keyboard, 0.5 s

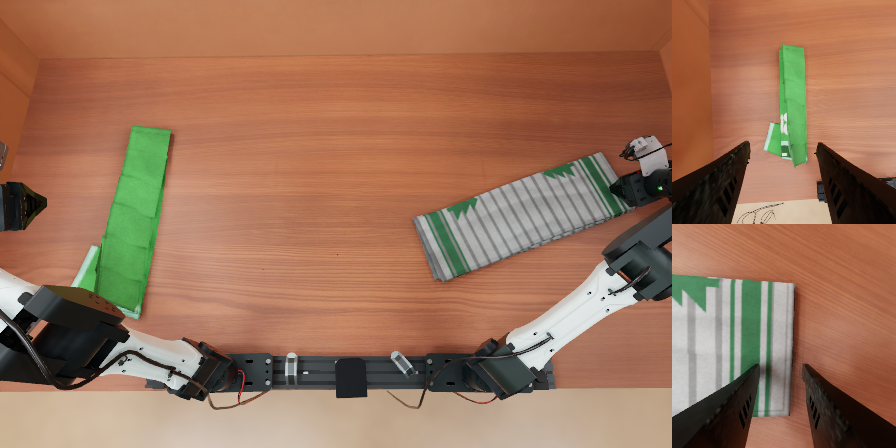R 622 863 378, -7 92 38, 93 -7 36, 45. L -501 602 243, 4 89 45, 100 -1 -7, 62. Camera 890, -1 95 32, 100 1 0

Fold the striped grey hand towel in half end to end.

R> f5 L> x1
